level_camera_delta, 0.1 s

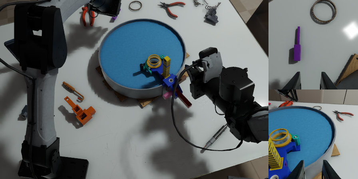R 127 610 394, -43 29 85, 89 0 45, 23. L -122 654 685, 23 85 48, 93 -5 -36, 25. Camera 737, -6 88 47, 100 7 0

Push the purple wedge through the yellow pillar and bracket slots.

R500500500500500500499 L488521513499501505501
